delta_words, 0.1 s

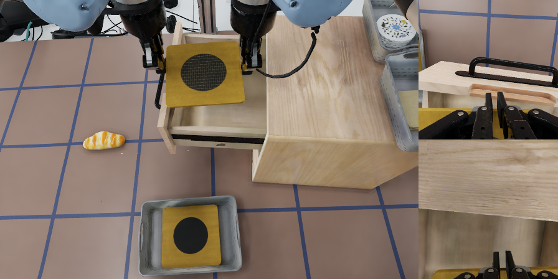R 56 447 370, 0 100 -1, 5 -1 -100, 10. L -127 446 379, 0 100 0, -6 0 100, 10. Camera 807, -5 91 42, 100 5 0

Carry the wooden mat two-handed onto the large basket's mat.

R left 7 up 3 near 25 tipaway 0 open 1 L left 1 up 3 near 25 tipaway 0 open 1
